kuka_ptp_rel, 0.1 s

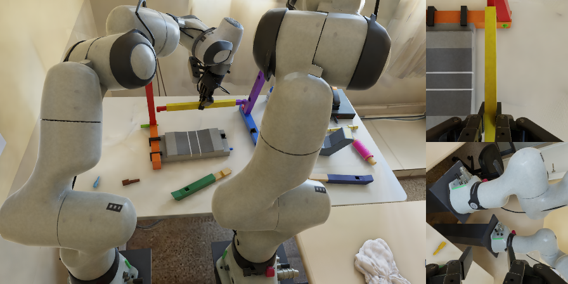R joints -3 8 -27 -107 11 53 104, 290 -318 368, -70 52 -48, -31 38 87, 49. L joints -8 43 -34 -84 37 108 -146, 585 -120 130, 0 26 -96, 100 7 2, 15. Camera -317 -1 922, 66 -13 -74, -12 -99 7

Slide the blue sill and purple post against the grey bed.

R: GRIP(48.9)
L: PTP_REL {A1 -0.03, A2 0.00, A3 -0.02, A4 0.07, A5 0.01, A6 -0.03, A7 -0.02}
L: GRIP(0.1)
